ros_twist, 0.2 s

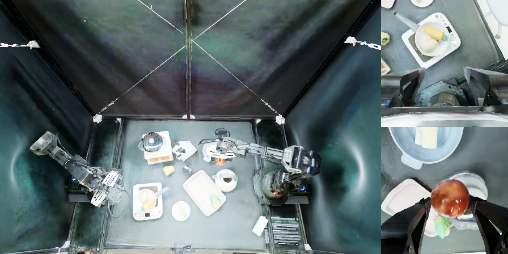R 111 -172 142, -2 -2 -100, -5 -100 2, 51. L -85 315 225, -17 -33 -93, -89 46 0, 63. Camera -241 -15 1249, 44 0 -90, 1 -100 0

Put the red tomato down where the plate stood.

right_twist: {linear: {x: 0.116, y: -0.086, z: -0.037}, angular: {x: 0.04, y: 0.00, z: 0.43}}
right_gripper: {position: 0.047}
left_twist: {linear: {x: 0.000, y: 0.000, z: 0.000}, angular: {x: 0.00, y: 0.00, z: 0.00}}
left_gripper: {position: 0.063}
